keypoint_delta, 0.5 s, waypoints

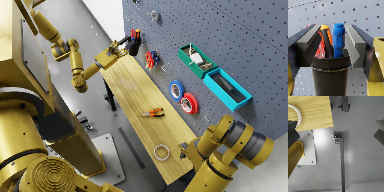R 172 747 175, 0 100 -1, 38 -1 -92, 91. L -85 674 870, 71 -16 69, 71 17 -69, 32. Camera 984, 0 82 58, 100 0 0

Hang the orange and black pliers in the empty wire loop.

R500500500502500496498500504 L484498491504500497498499503
